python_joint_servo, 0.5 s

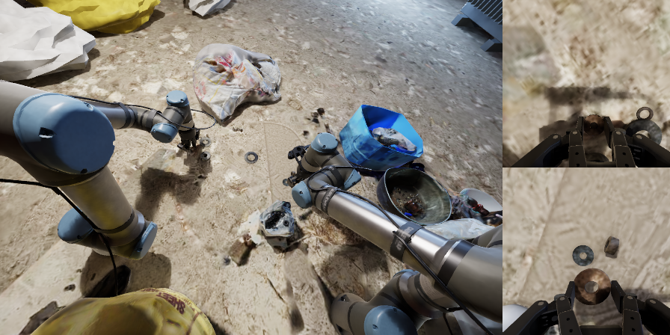R joints -41 -106 -113 -52 91 4, 438 -171 56, 0 0 -100, 70 -71 0, 55. L joints -86 -104 -124 -44 89 -73, 469 367 18, 0 0 -100, 97 -23 0, 32. Camera 1 0 850, 49 6 -87, 29 -95 10
right.servo_j([-0.717, -1.845, -1.974, -0.912, 1.588, 0.069])
right.gripper.move(0.055)
left.servo_j([-1.505, -1.809, -2.158, -0.768, 1.551, -1.279])
left.gripper.move(0.032)

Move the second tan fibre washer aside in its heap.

right.gripper.move(0.045)
left.servo_j([-1.504, -1.816, -2.164, -0.755, 1.551, -1.278])
left.gripper.move(0.046)
